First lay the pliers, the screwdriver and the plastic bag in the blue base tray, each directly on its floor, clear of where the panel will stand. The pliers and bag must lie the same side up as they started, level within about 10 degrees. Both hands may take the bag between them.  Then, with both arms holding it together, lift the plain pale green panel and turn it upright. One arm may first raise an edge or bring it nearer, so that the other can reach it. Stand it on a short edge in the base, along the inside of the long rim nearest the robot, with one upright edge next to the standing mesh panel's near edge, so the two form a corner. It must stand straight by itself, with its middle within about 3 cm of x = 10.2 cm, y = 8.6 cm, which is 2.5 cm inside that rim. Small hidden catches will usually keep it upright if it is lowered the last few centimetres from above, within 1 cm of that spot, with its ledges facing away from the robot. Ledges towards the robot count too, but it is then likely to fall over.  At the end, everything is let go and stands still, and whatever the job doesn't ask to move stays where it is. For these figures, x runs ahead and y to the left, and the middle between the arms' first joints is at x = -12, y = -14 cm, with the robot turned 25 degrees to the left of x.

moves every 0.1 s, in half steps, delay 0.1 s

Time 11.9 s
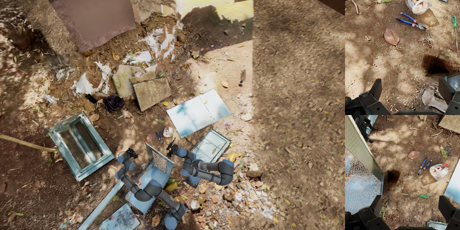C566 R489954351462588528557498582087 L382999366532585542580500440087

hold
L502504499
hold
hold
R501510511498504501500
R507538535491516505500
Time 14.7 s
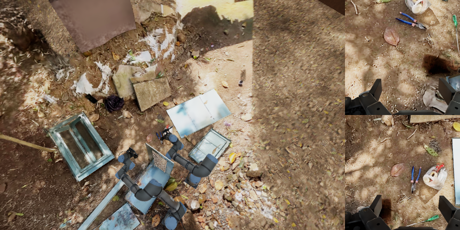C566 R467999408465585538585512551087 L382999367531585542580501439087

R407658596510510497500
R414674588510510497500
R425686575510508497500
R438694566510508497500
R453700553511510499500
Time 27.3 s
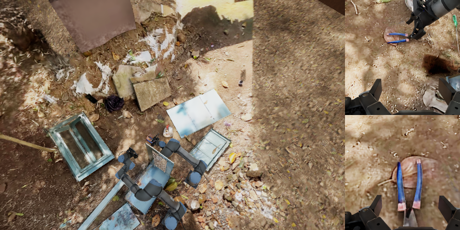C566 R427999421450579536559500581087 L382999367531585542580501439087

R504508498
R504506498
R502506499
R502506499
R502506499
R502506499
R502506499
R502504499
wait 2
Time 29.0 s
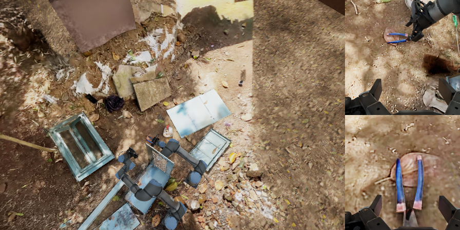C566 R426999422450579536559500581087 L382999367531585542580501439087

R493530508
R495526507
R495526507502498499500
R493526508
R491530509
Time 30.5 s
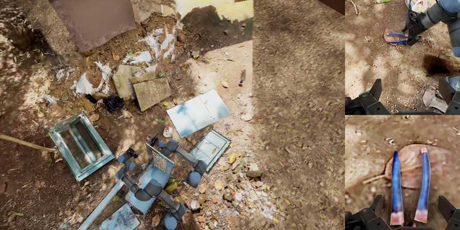C566 R423999426450579536557499582078 L382999367531585542580501439087

R500502500500500500460
R503500496497500499460
R499500498498500501460
R504500495497500499460
hold
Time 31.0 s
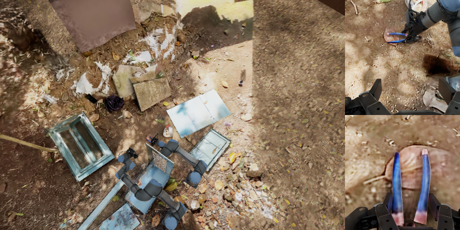C566 R423999426449579535557500582060 L382999367531585542580501439087

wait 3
R497490499
R494478497
R490468494
R486462496
R486462496
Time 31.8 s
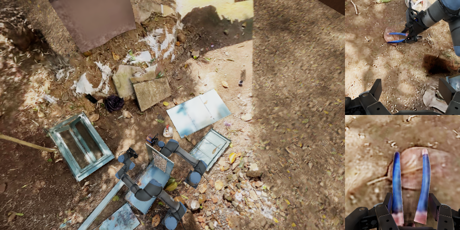C566 R423999425450579535557500582060 L382999367531585542580501439087

R487462498
R486460496
R487462498
R490472499
R494484501
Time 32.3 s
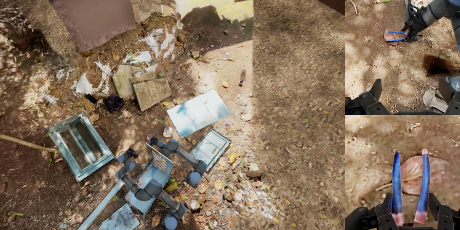C566 R421999424450579535557500582060 L382999367531585542580501439087

R496492502
R496492502
R496492502
R496494500
hold
hold
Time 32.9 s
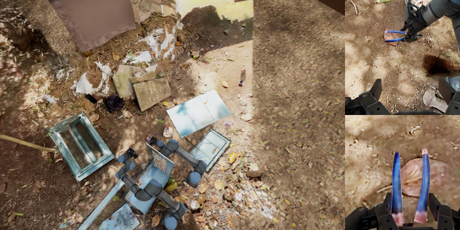C566 R420999424450579535557500582060 L382999367531585542580501439087

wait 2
R497498499502498499490
R491496496501490497490
R482492487499480494490
R471486480497470490490
R464478472496462489490
R459470466496454489490
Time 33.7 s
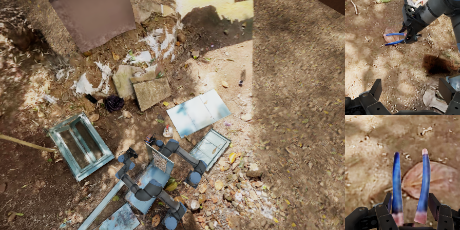C566 R415999420449582526543498590060 L382999367531585542580501439087

R456462456494446489490
R455452451493440492490
R455440447491436496490
R458428443491434500490
R460418440490434503490
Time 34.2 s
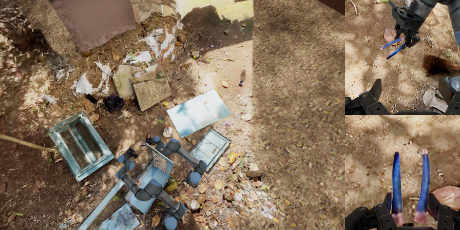C566 R405999409449586496497503600060 L382999367531585542580501439087

R463408436490434507490
R466398437489438513490
R471390438489440517490
R476386443488446520490
R478386446489450522490
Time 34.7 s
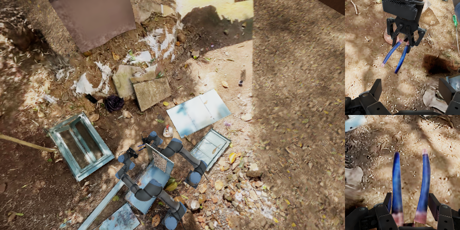C566 R398999394450579464450508586060 L382999367531585542580501439087

R480388451490456524490
R485396456490462524490
R490406465492470523490
R492420473493476520490
R494438481494484515490
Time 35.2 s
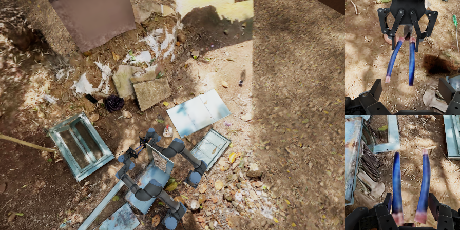C566 R395999385451568446428503569060 L382999367531585542580501439087

R496462489496490509490
R498484496
R498494501
hold
hold
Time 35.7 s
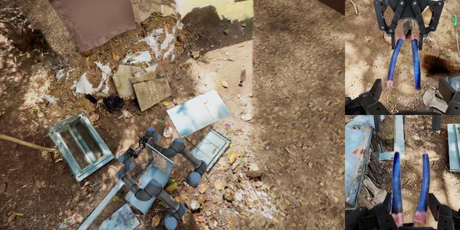C566 R394999383451564441424501565060 L383999367531585542580501439087

hold
L504510507
L507518512500502504500
L510526518499504507500
L507518512
L508522511
L506520515500502504500
L510528518500504504500
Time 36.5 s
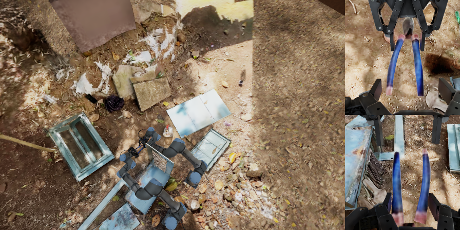C566 R394999383451564441424500565060 L384999370529586542578503438087

L507518512
L506518511500502504500
L506520515499502507500
L510528518499504507500
L507522512
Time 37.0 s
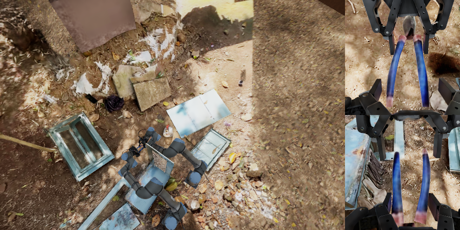C566 R394999383451564441424500565060 L386999373526587541577507436087

L506516511499502503500
L506516511500502504500
L505514509
L503510505
L502510504
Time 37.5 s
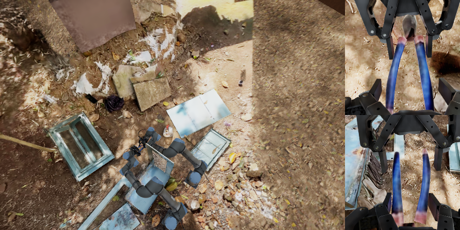C566 R394999383451564441424500565060 L387999376525588540575509435087

L502508504
L502506504
L501504502498500501460
L501504502498500501460
L500502500498500501460
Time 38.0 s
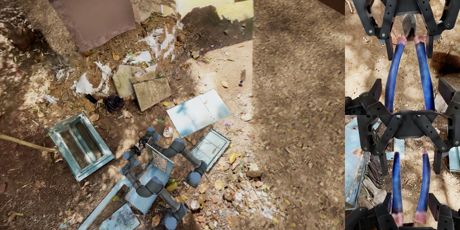C566 R394999383451564441424501565060 L387999376524588540575509434071

L500500500500500500460
L502502499500500500460
L502502499500500500460
hold
hold
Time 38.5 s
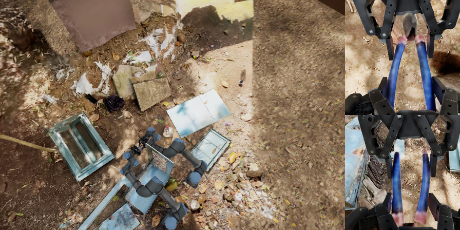C566 R394999383451564441424500565060 L387999376524588540575509435071

hold
hold
R500500500500500500517
R500500500500500500517
R500500500500500500517
R500502500502500499513
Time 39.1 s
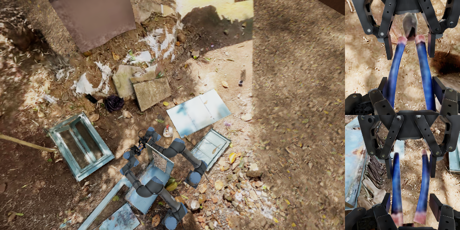C566 R394999383450564441424500565076 L388999376524589540575509434071

R502502499
hold
hold
hold
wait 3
R503496505500500500511
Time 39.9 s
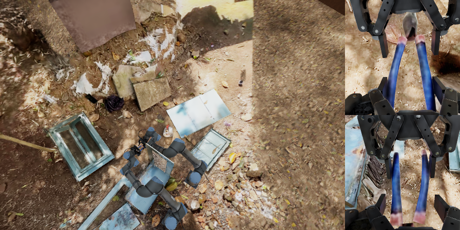C566 R394999383451564442424500565076 L388999376524589540575509434071

R507492508500500500511
R508488511500500500510
R508488511
R508490511
R506490511
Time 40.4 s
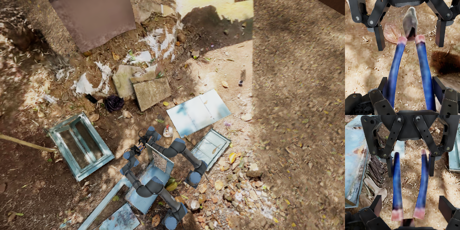C566 R396999384451565441424500564087 L388999376524589540575509434071

R505492509
R504492507
R504492507
R504492507
R504494507
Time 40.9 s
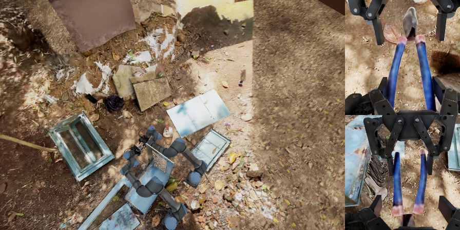C566 R397999386451565441424500564087 L388999376524589540575509434071

R504494507
R503494505
R503492505
R503494505
R503494505
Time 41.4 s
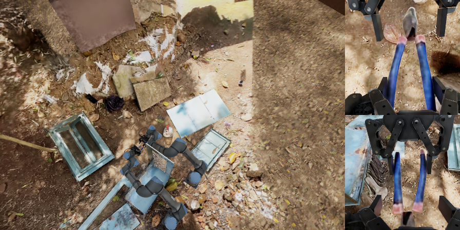C566 R398999386451565442424500564087 L388999376524589540575509434071

R501494506
R501494506
R501494506
R503494505
R503494505
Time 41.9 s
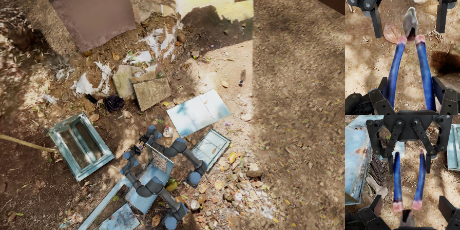C566 R398999387451565441424500564087 L388999376524589540575509434071

R503494505
R502496504
R502496504
hold
hold
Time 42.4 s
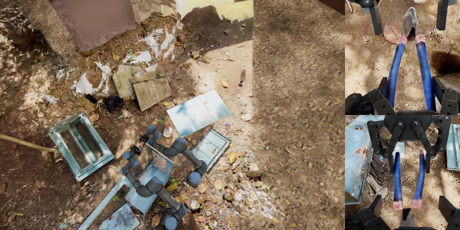C566 R399999388451564442424500565087 L388999376524589540575509435071

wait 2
L493504490
L471516463499498498490
L443532420501496497490
L415550373500492496490
L404562332502490495490
L403570298501488493490
L415574268503486494490
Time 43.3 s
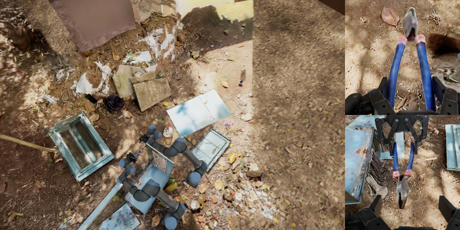C566 R399999388451564442424500565087 L371999347525587541579506439071

L435574251505484493490
L461570239507482492490
L489562242509482491490
L518554253510482493490
L543544274511482494490
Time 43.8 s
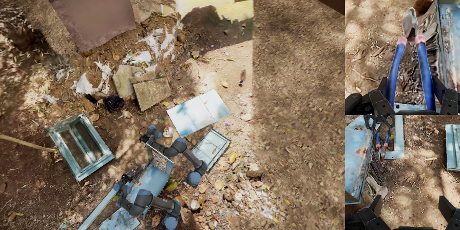C566 R399999388451564442424500565087 L363999295525584548586504450071

L562532300511482494490
L573520333511482496490
L574512364510484497490
L569506396509486500490
L554502427506490499490
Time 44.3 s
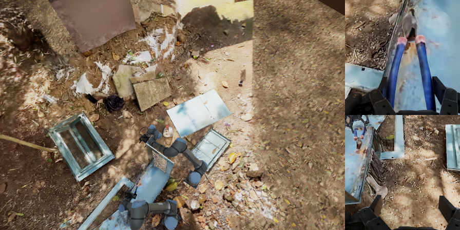C566 R399999388451564442424500565087 L379999252520578559593504463071

L534500459504494500490
L514500483
L503502496
hold
hold
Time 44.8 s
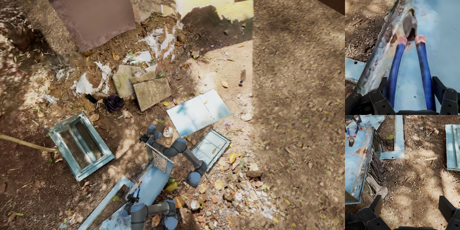C566 R399999388451564442424500565087 L383999247518577561594505466071

hold
L500514500
L500526500
L500534500
L499534498
L499530498
L499528498
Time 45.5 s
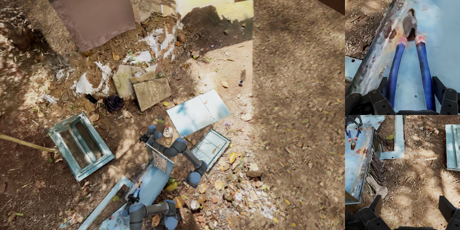C566 R399999388451564442424500565087 L383999247518577561594505466071

L500520500
L500516500
L500510500
L500508500
L500504500500500500517
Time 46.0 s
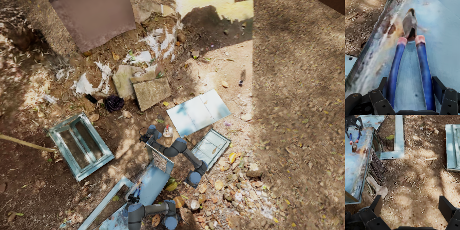C566 R399999388451564442424500565087 L383999247518577561594505466071

L500502500500500500517
L500502500500500500517
L499502498500500500513
hold
hold
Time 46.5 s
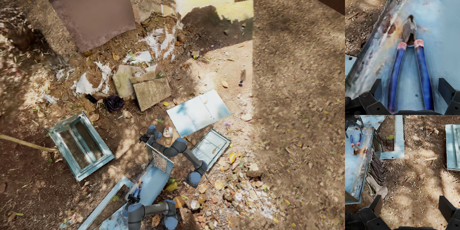C566 R399999388451564442424500565087 L383999247518577561594505466087

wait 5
L500490496
L498478492
L496472489
L496470489
L498470488
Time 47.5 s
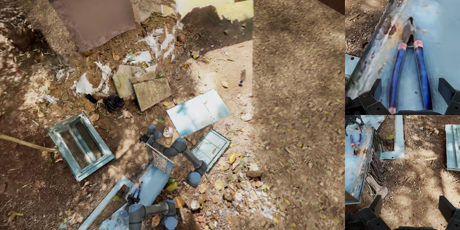C566 R399999388451564442424500565087 L383999246519577561594505466087

L499470489
L499472489
L496470489
L496470489
L499482494
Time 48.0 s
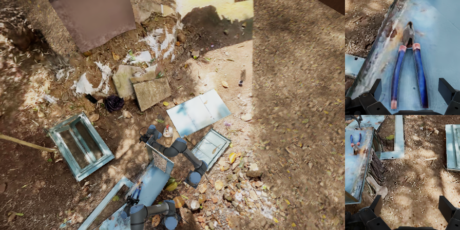C566 R399999388451564442424500565087 L382999243519577561594505466087

L501492497
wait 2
L496498505
L481496519500502500500
L459494543500506500500
L439490572499510498500
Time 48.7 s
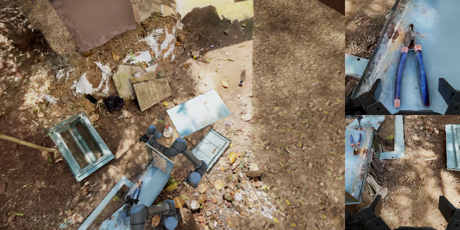C566 R399999388451564442424500565087 L379999245519577561593505464087

L427484601499512498500
L420474630501514497500
L422466658501516497500
L429454684501518497500
L447446709501518497500
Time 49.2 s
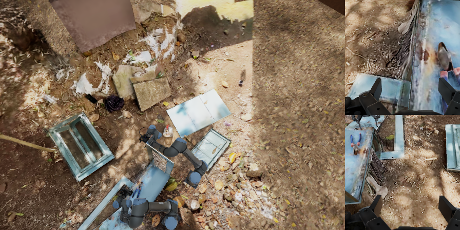C566 R399999388451564442424500565087 L363999271526577558589503455087

L468436727501518497500
L493428738501520497500
L521420739500520496500
L546418735500520496500
L568418720500518496500
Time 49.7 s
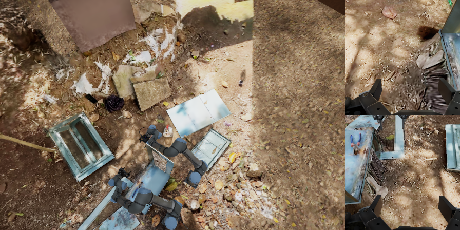C566 R399999388451564442424500565087 L360999328538576553581501441087

L580422698501516497500
L586428670503514496500
L581440636501512497500
L567454602501508497500
L545474562
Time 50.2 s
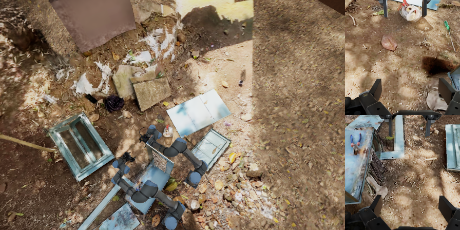C566 R399999388451564442424500565087 L378999365545575549574500432087

L522490527
L506500506
hold
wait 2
R526522515501500497500
R599580553506498490500
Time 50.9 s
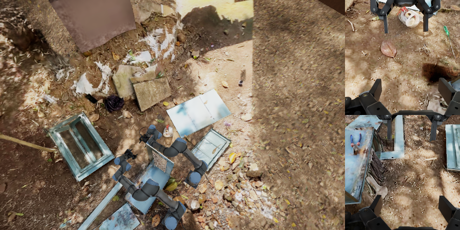C566 R399999389451565442424500565087 L380999368545574549573500432087

R700650591510496481500
R664624568508496485500
R702634557504494482500
R735640538501490481500
R710624534500492484500
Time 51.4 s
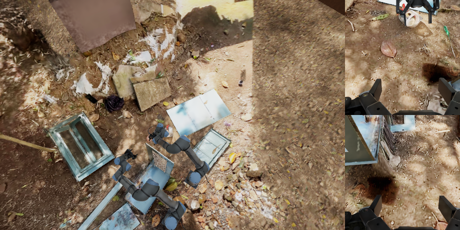C566 R435999403460573444422505562087 L380999368545574549573500432087

R673592508498492488500
R619560497497492490500
R598550497496494493500
R525516496
R503506496
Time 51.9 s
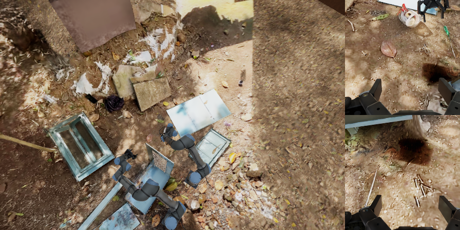C566 R468999406470575441419512557087 L380999368545574549573500432087

R501504497
R501504497
R501504497
R501504497
R501504497
R501504497
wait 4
R523510504
R580536513498498505500
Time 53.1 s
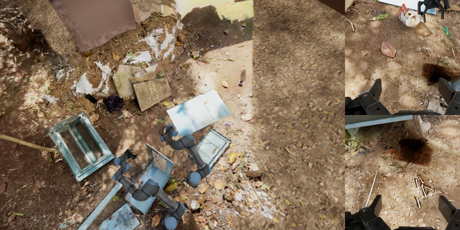C566 R469999405470575441419513557087 L380999368545574549574500432087

R652566520498494513500
R705586513497494520500
R715586497496494523500
R691574483495496521500
R627548483497496515500
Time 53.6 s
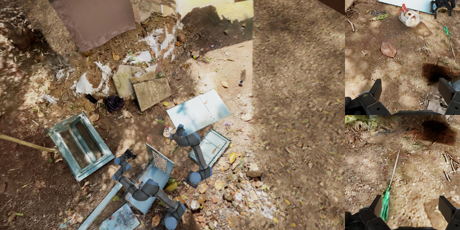C566 R505999407463569438416504554087 L380999368545574549574500432087

R561522490499498507500
R517506498
hold
hold
hold
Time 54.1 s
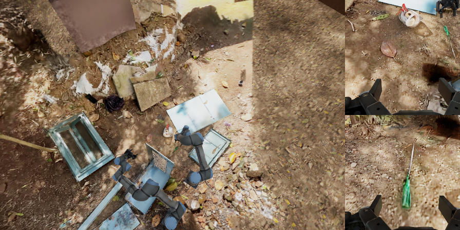C566 R517999405460567437415500553087 L380999368545574549574500432087

R498510496
R495522491
R492530486
R492522489
R493522490
R493524490
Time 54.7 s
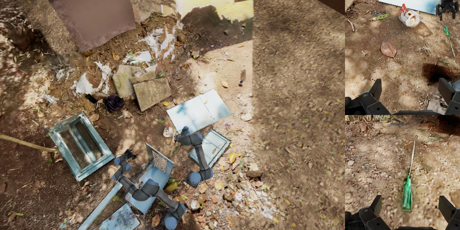C566 R516999403461567437415500553087 L380999368545574549574500432087

R492530486
R493522488
R493524488
R493524490
R491530487
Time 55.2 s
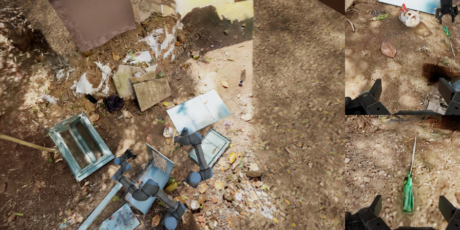C566 R514999401461567437415500553087 L380999368545574549574500432087

R493522490
R493520492
R495520491
R493518492
R494512494
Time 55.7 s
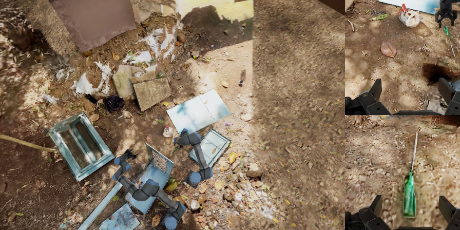C566 R513999398461567437415500553087 L380999368545574549574500432087

R496506497
R498506496
R497504499500500500460
R498502501500500500460
R498500501500500500460
